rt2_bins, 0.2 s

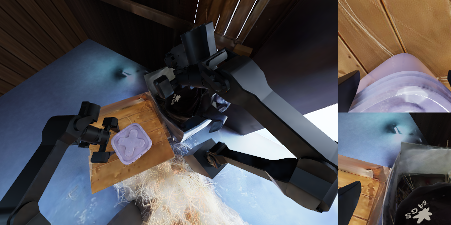R 352 -308 277, 76 0 -65, 1 -100 1, 86. L 343 24 62, -15 -14 -98, 77 -64 -3, 86. Camera 127 -121 596, 31 -26 -91, -61 -79 1

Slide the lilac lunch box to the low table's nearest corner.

0 128 128 128 128 128 128 0 113 110 129 129 129 128 0
